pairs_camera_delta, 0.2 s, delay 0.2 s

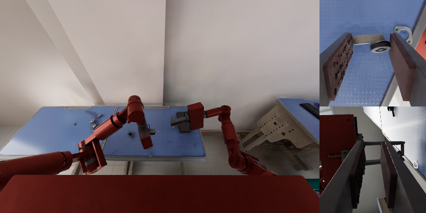R 73 94 612, -97 26 3, 23 76 61, 14. L -64 213 611, 11 77 63, 30 58 -76, 31. Base. Head 0 48. Camera 637, 0 -67 -74

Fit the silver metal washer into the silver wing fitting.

R: position x=+0 y=+0 z=+0 rotation rx=+0.0 ry=+0.0 rz=-0.1 grip=-2 | L: position x=+25 y=-14 z=+5 rotation rx=-4.6 ry=+18.0 rz=+1.3 grip=-10 | base forward=+0 left=+0 turn_left=+0.0 | head pan=+0.0 tilt=-0.1
